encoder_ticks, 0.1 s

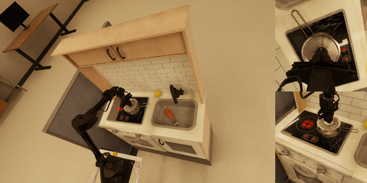R joints 3 23 4 2 62 -67, 358 17 133, -1 -1 -100, -93 37 1, 3. Camera -11 -499 844, 47 50 -73, 25 -87 -43
2083,2309,2097,2071,2754,1289,3

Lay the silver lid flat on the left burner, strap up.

2101,2312,2094,2071,2753,1324,0
